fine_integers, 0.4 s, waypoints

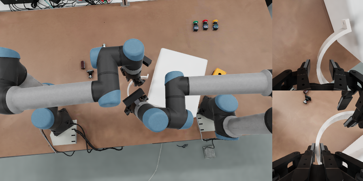R 25 14 358, 44 28 -85, 54 -84 1, 9. L 133 5 357, -7 6 -100, -67 -74 0, 38. Camera -146 3 1142, 28 -2 -96, -9 -100 -1
2531,1363,35786,-27723,-8248,-7826,923,13264,498,35728,-29017,11136,1297,3762

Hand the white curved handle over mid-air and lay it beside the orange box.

2091,689,35855,-27720,-8247,-7825,21,13409,1205,41054,-29025,11142,1284,3774
